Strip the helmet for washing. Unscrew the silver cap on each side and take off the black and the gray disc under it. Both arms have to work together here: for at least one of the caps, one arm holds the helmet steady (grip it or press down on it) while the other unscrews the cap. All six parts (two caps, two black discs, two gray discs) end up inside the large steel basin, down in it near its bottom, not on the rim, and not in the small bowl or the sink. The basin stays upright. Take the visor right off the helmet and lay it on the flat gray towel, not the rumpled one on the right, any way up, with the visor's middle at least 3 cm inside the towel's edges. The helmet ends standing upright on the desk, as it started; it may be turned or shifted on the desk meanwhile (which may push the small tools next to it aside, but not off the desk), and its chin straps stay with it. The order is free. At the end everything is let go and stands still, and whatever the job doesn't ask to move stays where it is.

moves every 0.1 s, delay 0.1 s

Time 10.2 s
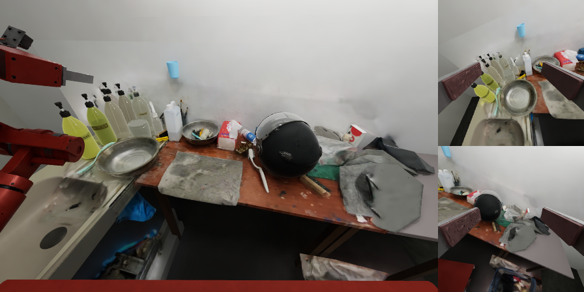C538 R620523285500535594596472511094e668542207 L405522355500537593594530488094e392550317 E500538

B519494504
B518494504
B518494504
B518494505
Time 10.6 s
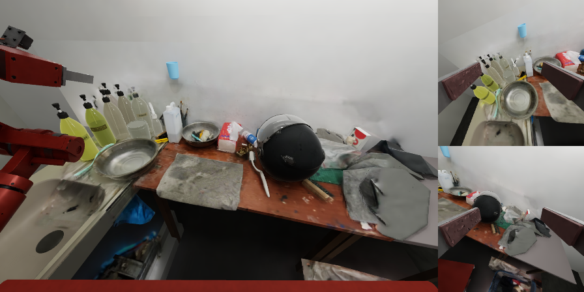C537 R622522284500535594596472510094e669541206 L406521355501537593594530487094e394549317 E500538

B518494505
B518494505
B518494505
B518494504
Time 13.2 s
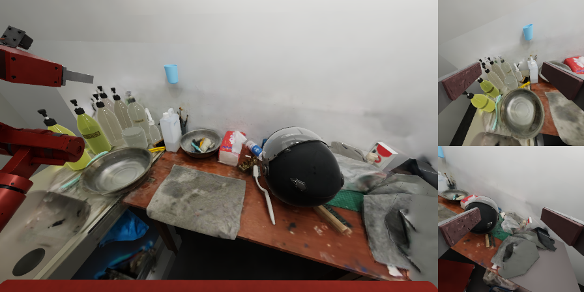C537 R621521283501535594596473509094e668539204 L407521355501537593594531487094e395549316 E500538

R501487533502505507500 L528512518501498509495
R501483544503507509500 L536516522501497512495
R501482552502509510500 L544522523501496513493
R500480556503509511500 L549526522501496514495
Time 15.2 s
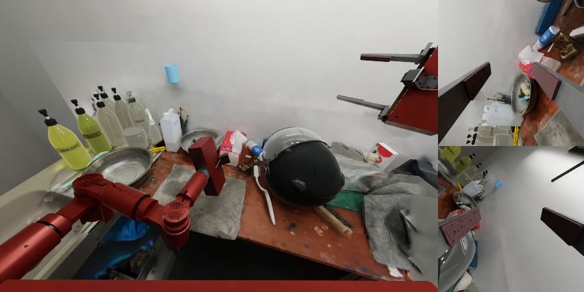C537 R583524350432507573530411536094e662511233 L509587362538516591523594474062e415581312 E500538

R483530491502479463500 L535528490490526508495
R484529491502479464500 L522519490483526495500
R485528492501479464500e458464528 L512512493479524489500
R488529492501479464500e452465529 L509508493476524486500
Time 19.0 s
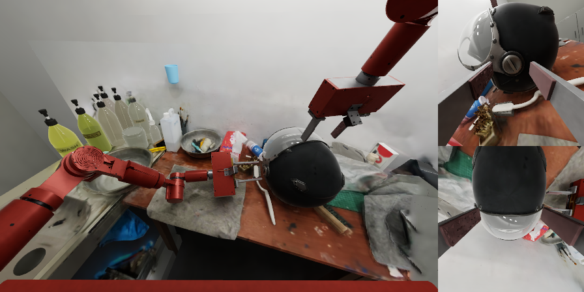C537 R577564344497597525401501484094e602481262 L540605349600498509509549414056e421562315 E500538

R503519496
R502519498
R501514499
R500509500
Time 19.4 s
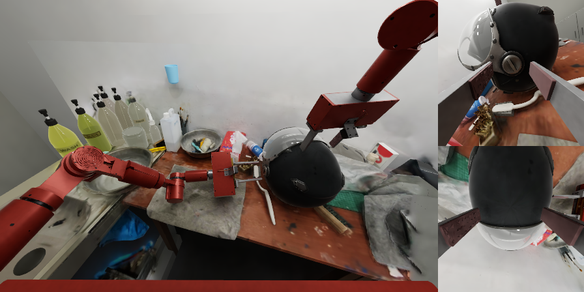C537 R578572342498597525401502485094e602481262 L540605349600498509509549414056e421562315 E500538

R500504500
hold
hold
hold
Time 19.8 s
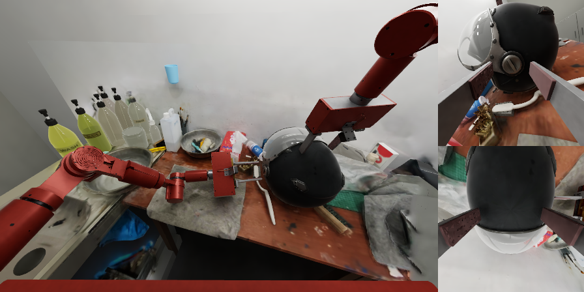C537 R578574342498597525401502485094e602481262 L540605349600498509509549414056e421562315 E500538

R500501500
R500504500
R500505500
R500505500
R500505500
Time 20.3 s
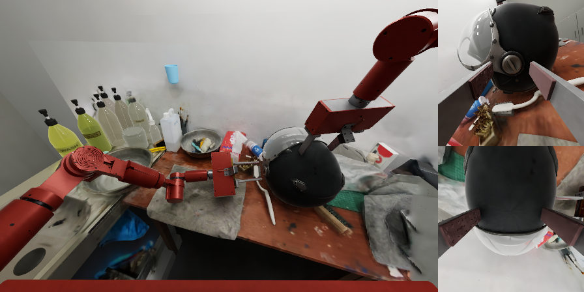C537 R578575342498597525401502485094e602481263 L540605349600498509509549414056e421562315 E500538

R500503500
hold
R500501499
R500502499
hold
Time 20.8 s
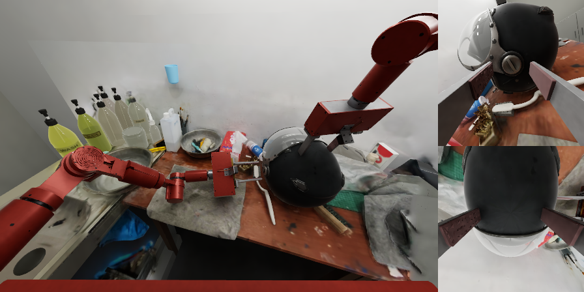C537 R579576343498597525401502485094e602481263 L540605349600498509509549414056e421562315 E500538

hold
hold
hold
L504500500500499501485
L508501500500498501485
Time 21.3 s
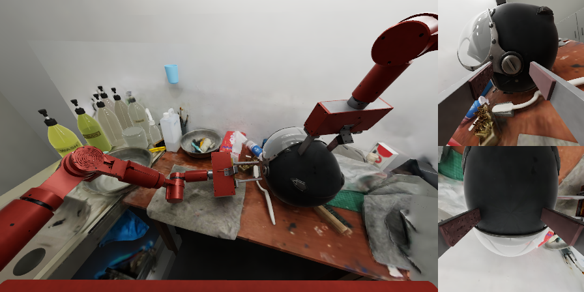C537 R578576343498597526401502485094e602481263 L540605349600498510509549414051e421562315 E500538

R500500499 L509500500500499500494
L509500501
R501501500 L507500501
R500501500 L504500500e498507500
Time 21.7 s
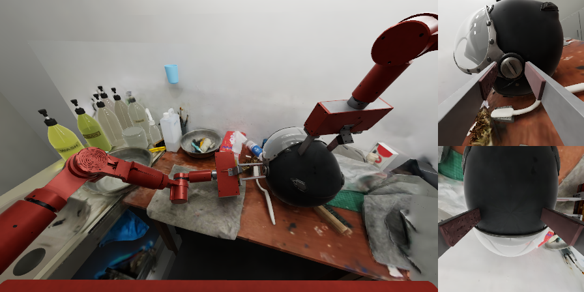C537 R578576343498597526401502485094e602481263 L544605349599498511510550414041e424562315 E500538

R500501499 L502500500e495507500
R500502499
L501500500500500500479
L501500500500500500479
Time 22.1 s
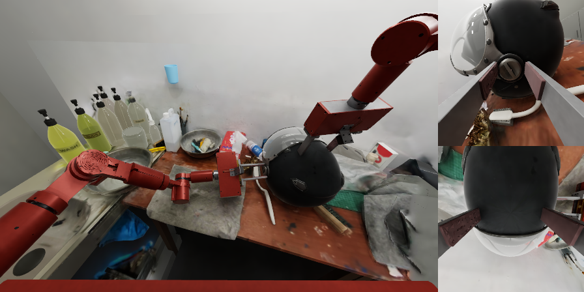C537 R578576343498597526401502485094e602481263 L545605349599498510510550414038e423564315 E500538

R501501499 L500500500500500500487
L500500500500500500487
R501500499 L501500500500500500487
hold
hold
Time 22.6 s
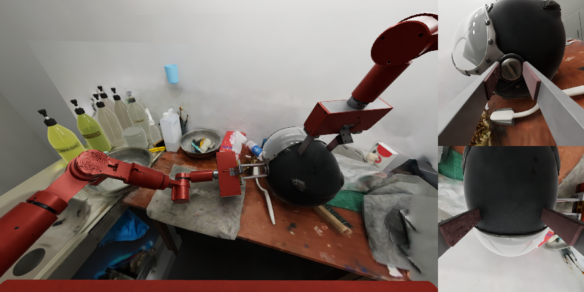C537 R578576343498597526401502485094e602481263 L545605349599498511510550414034e423564315 E500538

R500501499
R500502499 L500500500486500499490
L500500500472500497490
L500499500459500495490
L500499500450501494490
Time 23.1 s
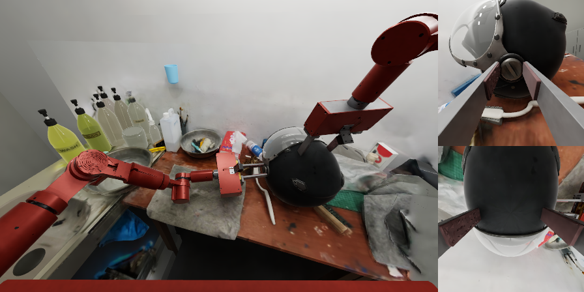C537 R578576343498597526401502485094e602481263 L545605349599498511511520403034e423564315 E500538

R501500499 L500500500448501494490
L500500499448501494490
L499500499448501494490
L498500499448501495490e493504501
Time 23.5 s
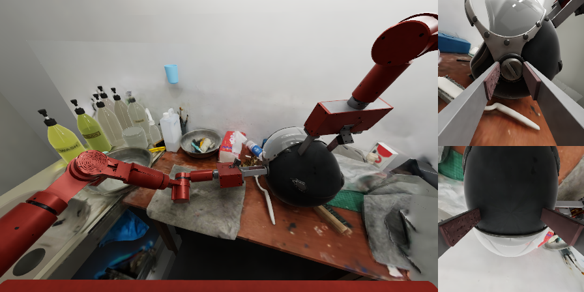C537 R578576343498597525401502485094e602481263 L545605350599498511508441419034e422565315 E500538

R500501500 L497500499454501495490e492503501
L497500499460500495490
L497500499473500497490
L496499498485501498490
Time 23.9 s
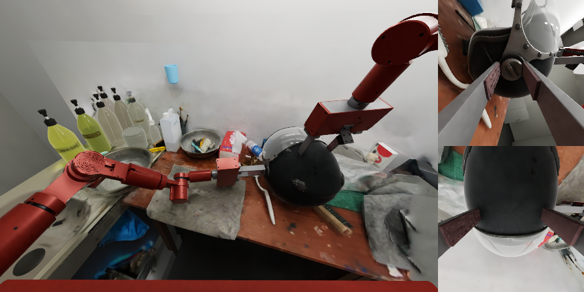C537 R578576343498597525401502485094e602481263 L543605350599499511502404473034e420565315 E500538

R500501499 L498499499493501499490
hold
hold
R500502499
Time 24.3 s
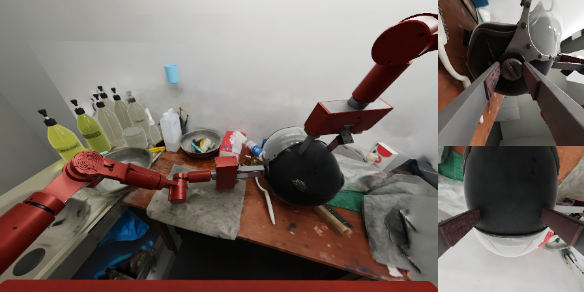C537 R578576343498597525401502485094e602481263 L543606349599499510501401483034e420565315 E500538

hold
hold
R500500499
hold
hold
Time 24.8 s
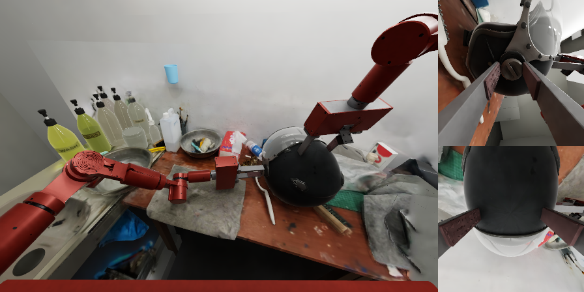C537 R578576343498597526401502485094e602481263 L543606349599499510501401483034e419565315 E500538

R501501500
R501502500
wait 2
R500501499 L489499498507500501490
L479498497513499502490
L469496502518501504490
L462494504522504507490
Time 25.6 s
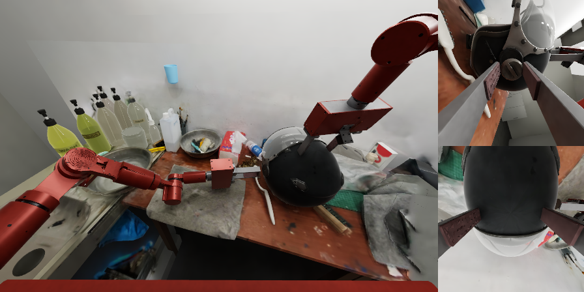C537 R578576343498597526401502485094e602481263 L537605348600500509503405469034e414562316 E500538

L457492507527507513490
L455491509531510519490
L451490512533510520490
L447491512533510520490
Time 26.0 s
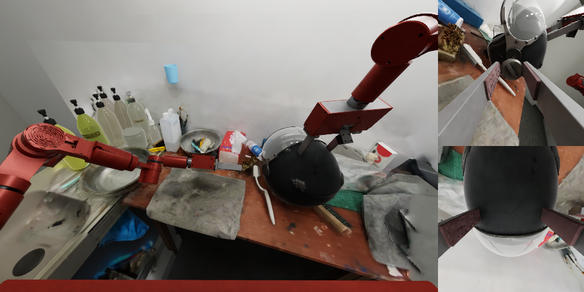C537 R578576343498597526401502485094e602481263 L518603350598520501515428432034e404545316 E500538

L443490512526510521490
L440490512519509523490
L439492512517507523490
L439493510515507521490
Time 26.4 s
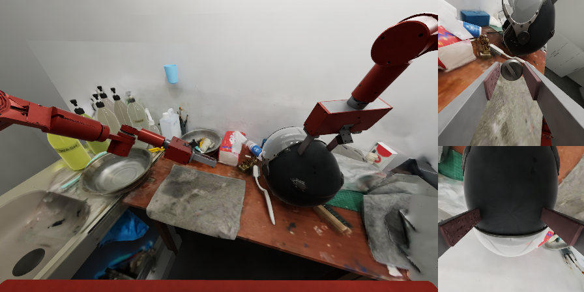C537 R578576343498597526401502485094e602481263 L493600355586550499520464409034e398522309 E500538

L439495509513507520490
L438496509513506519490
L438498508508504519490
L438499507503501519490e513481488
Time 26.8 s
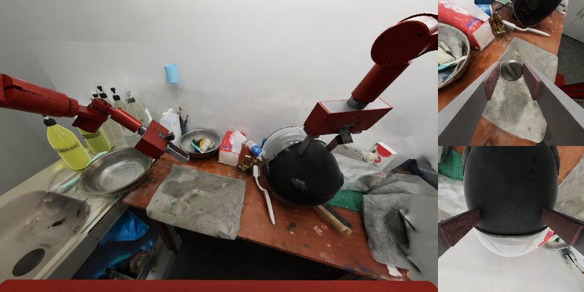C537 R578576343498597526401502485094e602481263 L466599359567574504519488402034e398508301 E500538

L438501506501501518490
L438502506501501518490
L439503505501501518490
R501500499 L438504505500501517490
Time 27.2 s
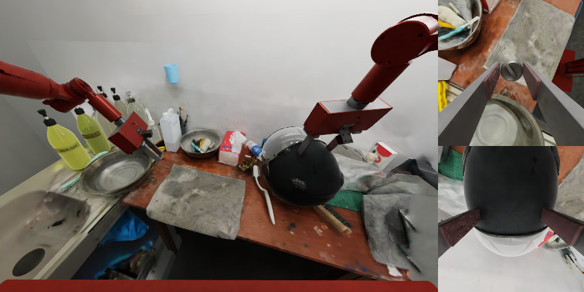C537 R578576343498597526401502485094e602481263 L439600362545589504519495402034e401503298 E500538

L439511506500501517490
R500501499 L441518506501501518490
L450531506501500511490
R500502499 L459542506e485522517
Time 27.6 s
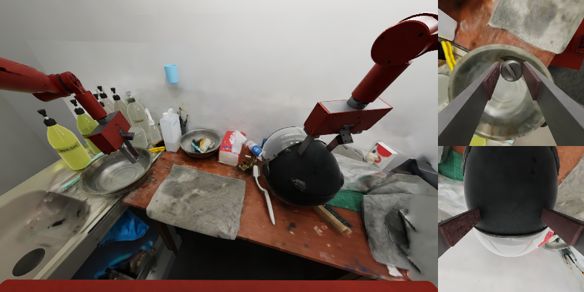C537 R578576343498597525401502485094e602481263 L414606364522598505518501402034e402504299 E500538

R500502499 L470543505e485525517
L480540504
L485532503
L488526502
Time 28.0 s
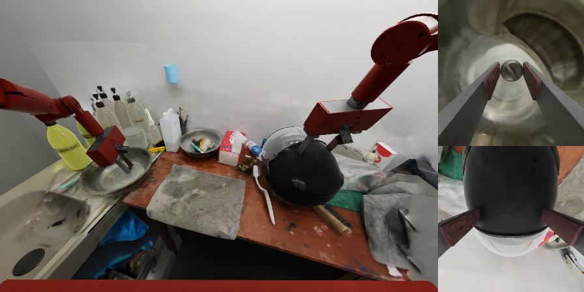C537 R578576343498597526401502485094e602481263 L402623366520598505518501402034e397513305 E500538

R501501499 L493517501
L496510501
L498505501
R500500499
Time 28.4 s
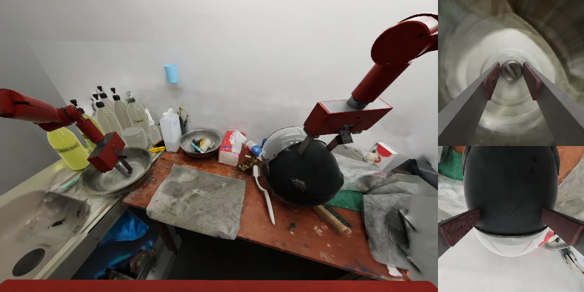C537 R578576343498597526401502485094e602481263 L399629367520598505518501402034e394518307 E500538

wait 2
R501502499
R501502499
hold
L500499500500500500514
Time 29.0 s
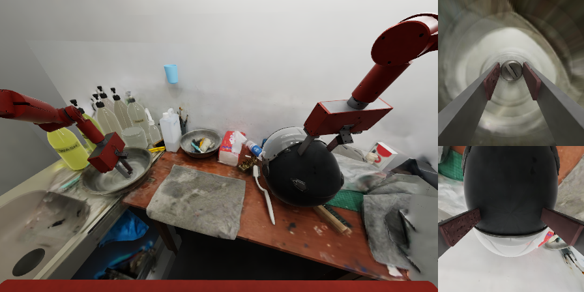C537 R578576343498597526401502485094e602481263 L399630367520598505518501402034e394518308 E500538

L500499500500500500513
R500501500 L504490499500500500478
R500500499 L509480497500500500473
L515466497500500500489
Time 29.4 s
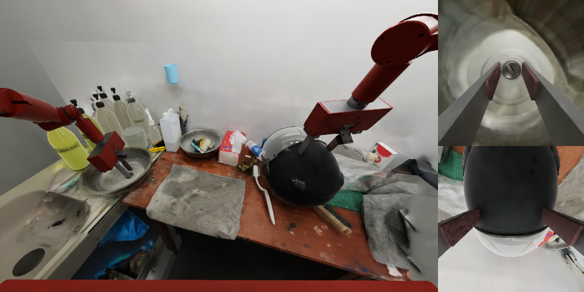C537 R578576343498597526401502485094e602481263 L400627367520598505519501402027e395516306 E500538

R501501499 L520456496
R500501500 L530452495
R500502500 L538452494
R501502499 L550463494500503489509
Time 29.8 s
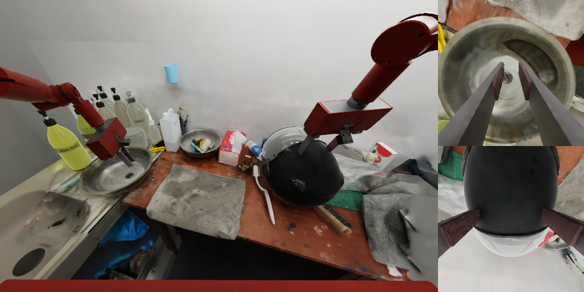C537 R578576343498597525401502485094e602481263 L411609365520598505519501402022e401507301 E500538

L559475494500506478509
L561486494499506477512
R500501499 L563493495499505478510e494509507
R500500499 L564496494500505478513e495513509
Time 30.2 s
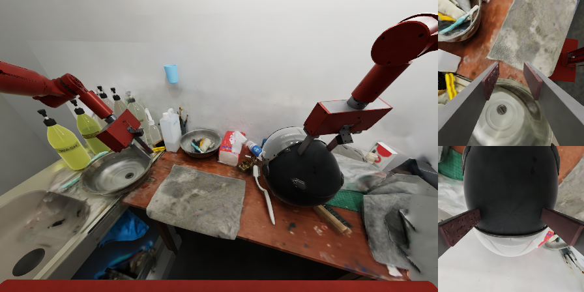C537 R578576343498597526401502485094e602481263 L436599362548588502511496401038e399505299 E500538

L565496494500505477510
L564497493499505477511
L564498493499505477508
R500502499 L563501492500503478500
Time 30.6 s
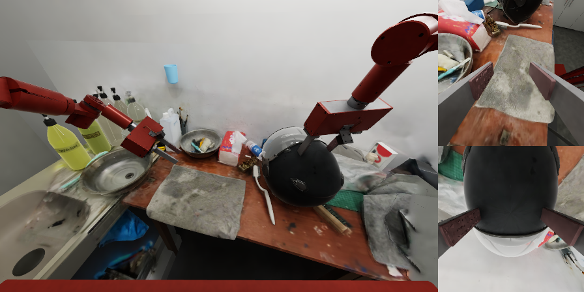C537 R578576343498597525401502485094e602481263 L465597359575566496500494400056e396513304 E500538

R500502499 L563503492500500480500
L562504490500499480500
L562505489500500478500
R501501499 L562508489500499479500
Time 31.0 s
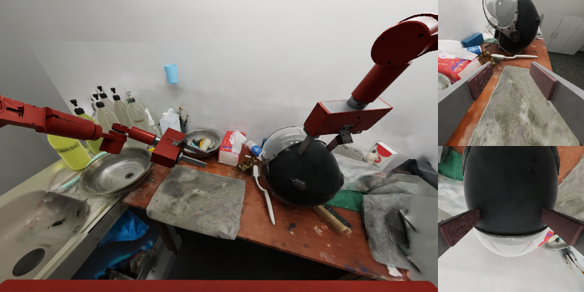C537 R578576343498597526401502485094e602481263 L492598355592539496497496400057e396528311 E500538

L562509488500497480500e518550514
L561510487501494482500e521549510
R500501499 L561512487501492484500
R500500499 L553511489500493487500
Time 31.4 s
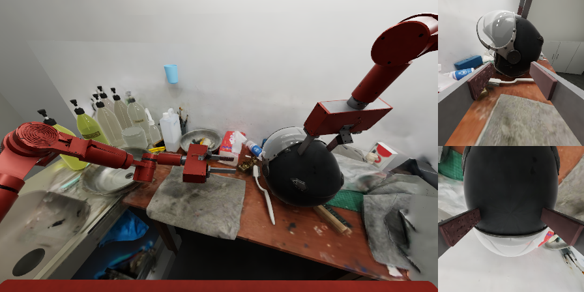C537 R578576343498597526401502485094e602481263 L519601351599510503503500400057e403549316 E500538

L546509491500494490500
R501501499 L536506496500497495500
R501502499 L528504498
R500502500 L519502500
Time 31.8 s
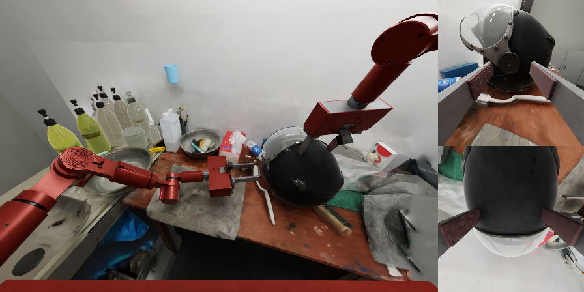C537 R578576343498597526401502485094e602481263 L537605348600499510510499400057e414564316 E500538

L512501500
L505500499
hold
hold
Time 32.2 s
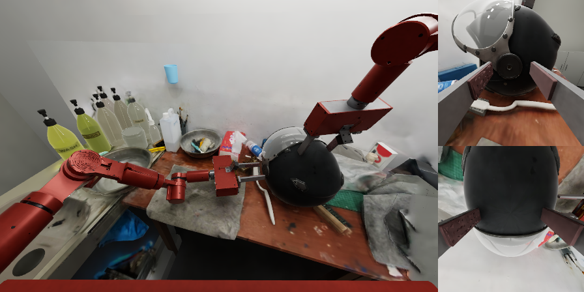C537 R578576343498597526401502485094e602481263 L542605348600498509509499400057e418565316 E500538

R501501499
R501501499 L502502502500499500500
R500501499 L504504504501498500500
L505502503
L506500501
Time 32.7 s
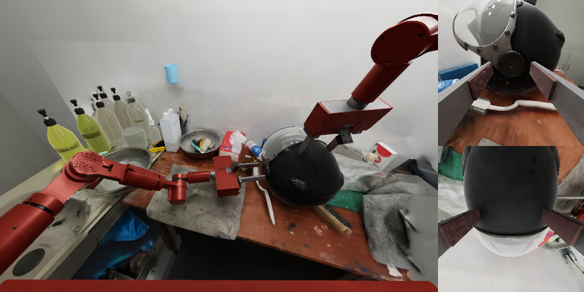C537 R578576343498597526401502485094e602481263 L543606349599498511511500401057e419566315 E500538

L507500501
L507500500
R501500499 L505500500
L503500500
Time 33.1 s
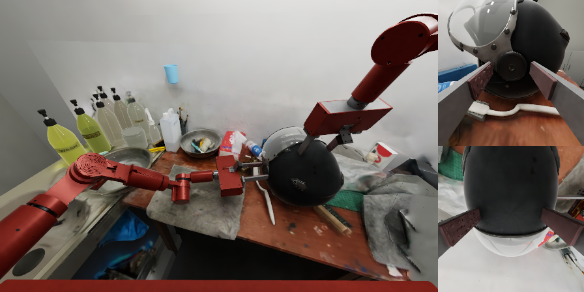C537 R578576343498597526401502485094e602481263 L545605350599498511511500401057e421567315 E500538

L502499500e497506500
R500502499 Le496506500
R500502499 L501500500500500500481
L501500500500500500481
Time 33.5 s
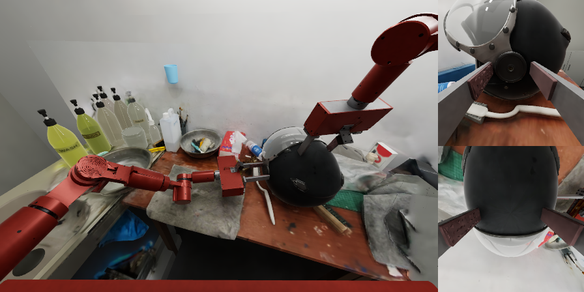C537 R578576343498597526401502485094e602481263 L546606349599498511511500401053e421569315 E500538

L500499500500500500492
L500500500500500500492
L500500500500500500492
hold
L490499499
L479499497
